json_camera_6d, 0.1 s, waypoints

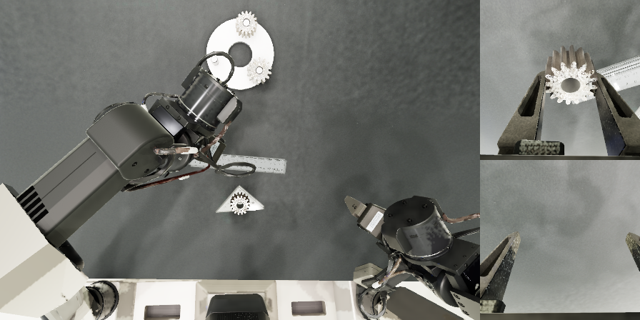R 256 106 493, 1 -16 99, -86 -50 -7, 100. L -81 -53 490, 4 -22 98, 87 49 8, 43. Camera 563, -1 16 -99
{"right": {"position": [0.256, 0.106, 0.493], "rotation": [-0.507, 0.851, 0.137, -0.862, -0.502, -0.073], "gripper": 0.100}, "left": {"position": [-0.081, -0.053, 0.490], "rotation": [0.499, -0.841, -0.207, 0.866, 0.495, 0.077], "gripper": 0.043}}

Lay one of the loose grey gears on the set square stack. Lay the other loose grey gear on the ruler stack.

{"right": {"position": [0.257, 0.106, 0.493], "rotation": [-0.508, 0.851, 0.135, -0.861, -0.504, -0.061], "gripper": 0.101}, "left": {"position": [-0.051, -0.027, 0.494], "rotation": [0.500, -0.841, -0.206, 0.865, 0.495, 0.080], "gripper": 0.028}}
